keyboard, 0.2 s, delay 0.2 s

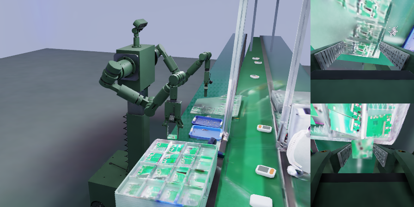R 103 759 1521, 0 100 -2, -96 0 26, 56. L 427 766 2307, 0 100 0, -18 0 -98, 85. Base. Head 0 36. Camera 901, 0 34 94, 100 0 0

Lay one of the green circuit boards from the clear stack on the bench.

R> d20 f1 w22 x3
